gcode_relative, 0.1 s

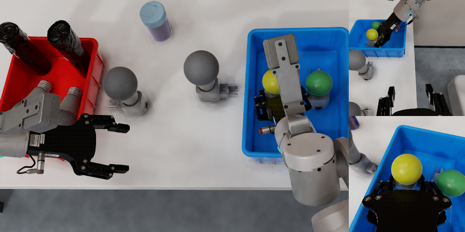R 638 -209 58, 71 16 -68, 22 -98 0, 42. L 508 26 175, 5 -82 -57, -100 -6 0, 57. Camera 290 -214 870, 35 21 -91, 4 -98 -21

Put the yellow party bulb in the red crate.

T1 G91 G1 X-9.4 Y5.3 Z12.0 A0.3 B0.0 C2.6 S0.0
T2 G91 G1 X0.0 Y0.0 Z0.0 A0.0 B0.0 C0.0 S56.2
